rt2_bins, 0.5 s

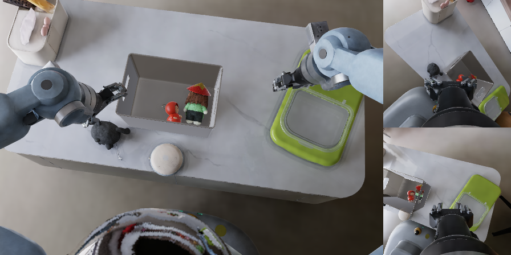R 515 -216 198, 16 13 -98, 31 -95 -8, 55. L 396 234 192, 28 -11 -95, 70 -66 28, 98. Camera 98 -18 1078, 29 4 -96, 14 -99 0

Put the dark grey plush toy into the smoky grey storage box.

0 128 128 128 128 128 128 117 112 158 97 128 147 178 13
